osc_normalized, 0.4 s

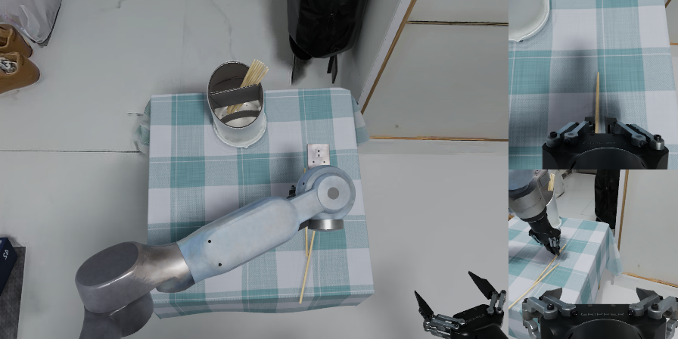R 302 -320 172, 77 24 -59, 29 -96 -1, 103. L 514 -114 19, 27 -2 -96, -5 -100 0, 15. Camera 174 17 1129, 35 -1 -94, -4 -100 0

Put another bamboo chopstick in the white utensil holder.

[0.000, 0.000, 0.000, 0.000, 0.000, 0.000, -1.00, 0.001, -0.001, -0.053, -0.004, -0.004, -0.007, 1.00]
